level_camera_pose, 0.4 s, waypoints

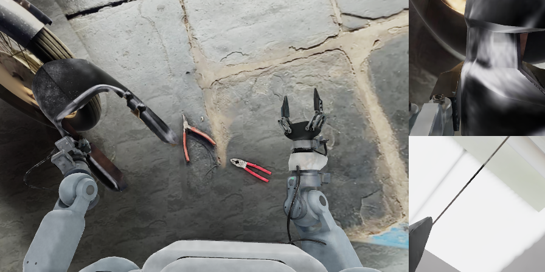R 174 837 294, -1 -6 100, -72 69 4, 88. L -554 1059 231, -42 65 63, 84 2 54, 41. Camera 1310, -9 97 21, 100 10 0
R543709323499494600428569504088 L362765308458565563584502554041

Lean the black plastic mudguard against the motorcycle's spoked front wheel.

L359765311459566562584502554000
